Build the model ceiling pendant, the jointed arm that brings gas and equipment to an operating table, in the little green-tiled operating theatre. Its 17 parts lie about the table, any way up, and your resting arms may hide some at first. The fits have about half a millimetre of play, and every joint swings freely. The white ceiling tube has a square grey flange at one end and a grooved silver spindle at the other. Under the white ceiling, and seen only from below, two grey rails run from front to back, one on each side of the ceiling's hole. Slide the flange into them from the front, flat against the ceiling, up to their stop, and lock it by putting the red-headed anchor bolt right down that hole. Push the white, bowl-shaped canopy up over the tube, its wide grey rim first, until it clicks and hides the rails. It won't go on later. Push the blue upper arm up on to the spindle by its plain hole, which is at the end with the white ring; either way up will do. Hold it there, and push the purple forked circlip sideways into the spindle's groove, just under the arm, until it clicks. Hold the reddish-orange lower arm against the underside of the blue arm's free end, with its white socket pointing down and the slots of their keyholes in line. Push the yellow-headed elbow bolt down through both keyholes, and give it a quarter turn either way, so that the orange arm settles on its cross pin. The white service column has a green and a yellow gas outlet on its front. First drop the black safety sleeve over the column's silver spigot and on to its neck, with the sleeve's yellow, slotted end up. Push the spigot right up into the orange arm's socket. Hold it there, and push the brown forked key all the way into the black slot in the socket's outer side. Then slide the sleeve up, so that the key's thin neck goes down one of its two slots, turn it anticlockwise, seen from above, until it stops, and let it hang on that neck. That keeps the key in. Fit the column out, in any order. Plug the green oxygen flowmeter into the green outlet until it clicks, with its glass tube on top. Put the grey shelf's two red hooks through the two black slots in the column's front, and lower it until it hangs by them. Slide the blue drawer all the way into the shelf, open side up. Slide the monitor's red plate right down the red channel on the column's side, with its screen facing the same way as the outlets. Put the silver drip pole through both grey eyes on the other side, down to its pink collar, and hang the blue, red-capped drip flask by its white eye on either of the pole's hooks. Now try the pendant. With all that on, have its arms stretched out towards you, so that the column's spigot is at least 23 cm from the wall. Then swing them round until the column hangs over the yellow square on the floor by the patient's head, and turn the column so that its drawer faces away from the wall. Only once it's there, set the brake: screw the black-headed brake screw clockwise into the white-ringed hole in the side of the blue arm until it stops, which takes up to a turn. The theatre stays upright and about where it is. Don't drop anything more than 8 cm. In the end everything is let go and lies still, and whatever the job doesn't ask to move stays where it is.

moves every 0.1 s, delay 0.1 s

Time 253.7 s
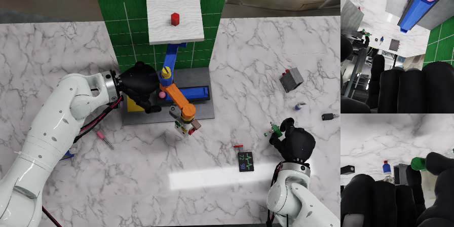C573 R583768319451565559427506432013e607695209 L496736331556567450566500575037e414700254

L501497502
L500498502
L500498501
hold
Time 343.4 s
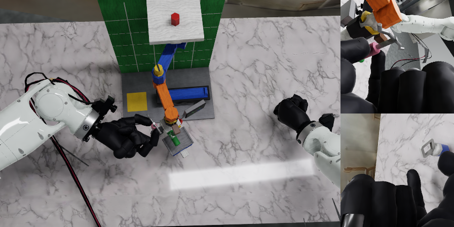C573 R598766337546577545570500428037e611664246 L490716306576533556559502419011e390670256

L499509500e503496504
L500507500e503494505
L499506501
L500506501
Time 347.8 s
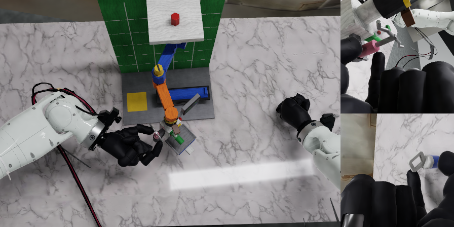C573 R603773340549576542565501424036e607670250 L489730303576534555558501419024e391672256

R507510504500502500500 L474488482
R503505502 L481491489
R499502501500500500465 L482491488
R498500501500500500465 L477488484
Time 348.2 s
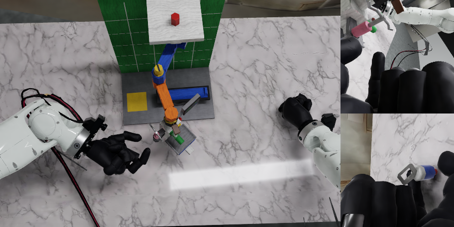C573 R605776341550576542563501423015e605673251 L481726297576534555558501419024e385669250

R498500501500500500490 L481491489
R498500501500499501490 L481490488
R497500501500499501490 L479488485
L481491489
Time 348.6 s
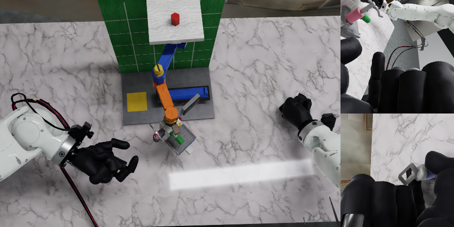C573 R605776341549576542564501423015e605673251 L473723291576534555558501419024e380666244

L492495496
L499497499
R497492499 L500498500
R495485498 L500498501
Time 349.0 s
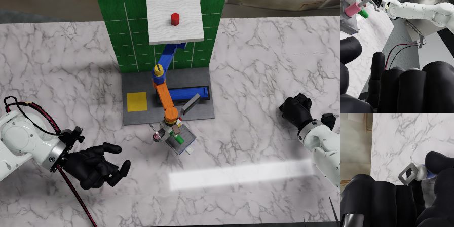C573 R604775341549577542564501423015e606672251 L471722289576534555558501419024e378665240

R496483498 L500498501
R497490498 L500498501
R498492499
R499492498
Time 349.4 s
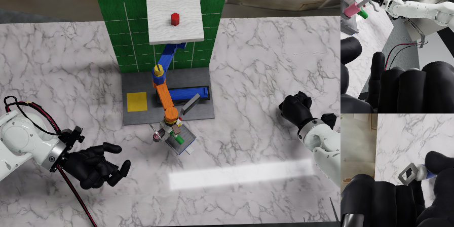C573 R602770340549577542564502423015e608668249 L471722290576534555558501419024e378665240

R499492499
R498493498
R499493498
R499493498
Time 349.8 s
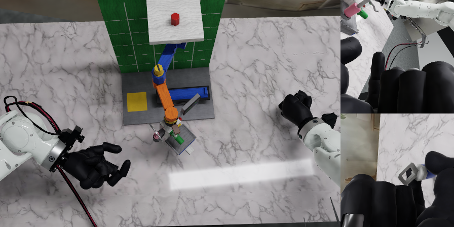C573 R602767340549577542564502423015e610666248 L471722290576534555558502419024e378665240

R499494499
R500496499
R501499499
R502500499
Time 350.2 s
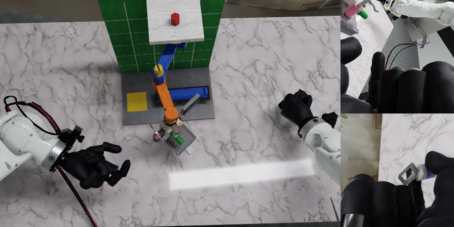C573 R601765340549577542564502423015e611664247 L471722290576534555558502419024e378665240

R502501499
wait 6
R487493496498499499490
R474486493497497498490
R464480494497495499490
R475485497498497500490
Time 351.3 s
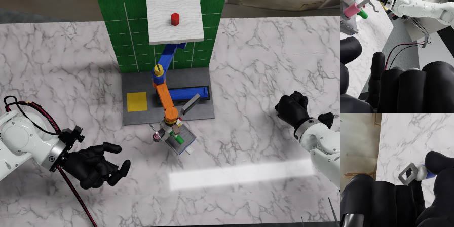C573 R594762337550577540566496425015e612661245 L471722290576534555558502419024e378665240

R476485496498497500490
R473484493497497499490
R466481492497496499490
R475486496498497500490
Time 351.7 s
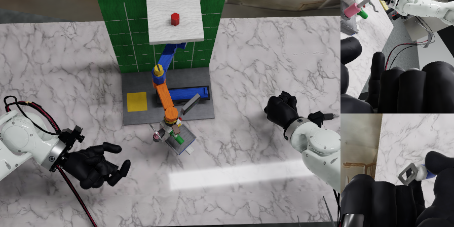C573 R584756334550578539569492428015e614657244 L471722290576534555558502419024e378665240

R476486494498496500490
R474484491497496498490
R467480490496495499490
R476485494498496500490
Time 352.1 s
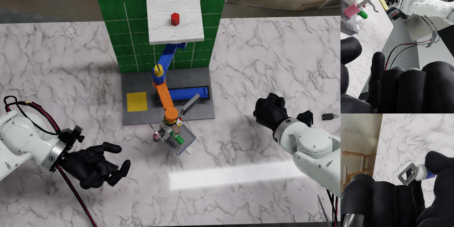C573 R575751330549579538573487433015e615654242 L471722290576534555558502419024e378665240

R477485493498496499490
R474484489496496498490
R466480487496494499490
R477485493498496500490e502499496
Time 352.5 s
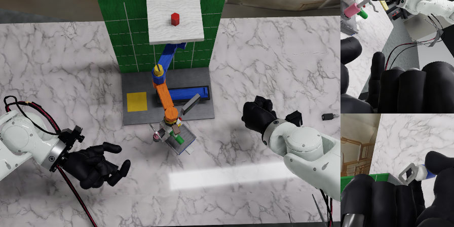C573 R565745325549579536576481438015e615652241 L471722290576534555558502419024e378665240

R478485492498496500490e502500497
R475484487496495499490
R467481484495494500490
R478485491498496500490
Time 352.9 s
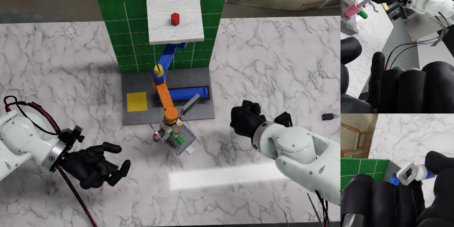C573 R556740320548581534580477444015e615651241 L471722290576534555558502419024e378665240

R478486491498495500490
R475485486496494499490
R468481483496493500490
R477486490498495500490
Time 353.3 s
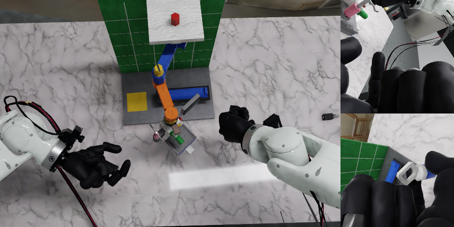C573 R547735314546582533583473452015e615649242 L471722290576534555558502419024e378665240

R478487489498495500490
R475486484496494500490
R469482481496492501490
R479487489498494501490
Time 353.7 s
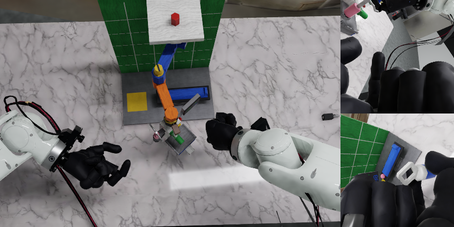C573 R538730308544584532587470460015e614647244 L471722290576534555558502419024e378665240

R479489488498494501490
R474489483497492501490
R468486480497490502490
R479490487498494501490e497501505
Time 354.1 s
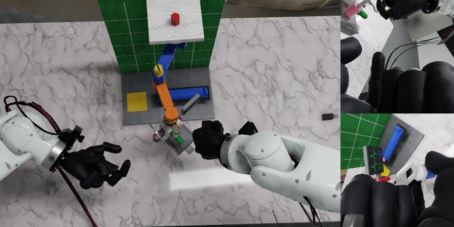C573 R529727302539586533591470470015e612646246 L471722290576534555558502419024e378665240

R478492488499493502490e496503506
R472493484498491503490
R466492480497489503490
R477494487498493502490
